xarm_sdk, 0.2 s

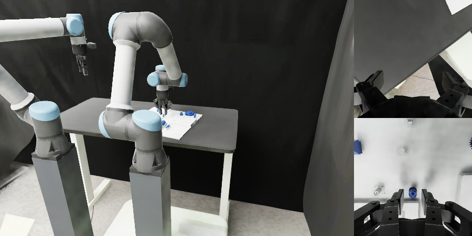R 542 -144 40, 0 0 -100, -19 -98 0, 27. L 330 253 326, 2 1 -100, -67 -74 -3, 85. Camera -807 -576 585, 90 22 -38, 24 -97 -1
right.set_servo_cartesian([542.0, -144.1, 39.6, 180.0, 0.1, -11.2])
right.set_gripper_position(270)
left.set_servo_cartesian([330.3, 253.2, 326.4, -178.5, -0.4, -41.9])
left.set_gripper_position(850)

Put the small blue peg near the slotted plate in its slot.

right.set_servo_cartesian([542.0, -144.1, 35.6, 180.0, 0.0, -11.2])
right.set_gripper_position(271)
